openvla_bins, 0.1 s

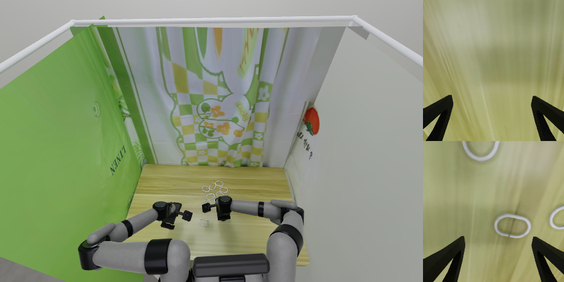R 61 408 1147, 2 70 72, -12 -71 69, 76. L -203 423 1086, 2 70 71, -21 70 -68, 88. Camera 1160, -2 -70 -72

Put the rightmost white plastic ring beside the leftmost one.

129 125 131 129 134 132 221 128 128 128 128 128 128 254
